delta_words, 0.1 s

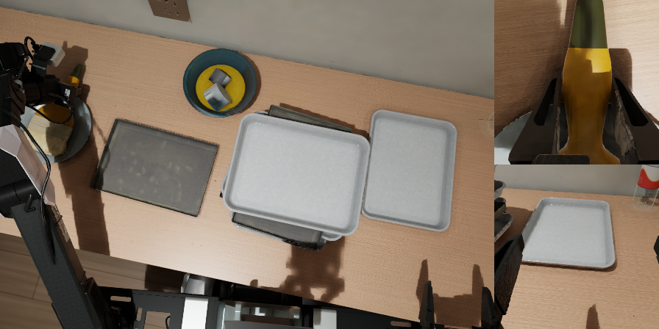R 374 698 -79, 10 3 99, 99 -2 -10, 94. L -429 849 374, 15 88 45, 95 0 -32, 34. Camera 865, 0 98 21, 100 0 0

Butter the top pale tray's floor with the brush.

L right 2 up 31 tipaway 4 tipright 1 close 34
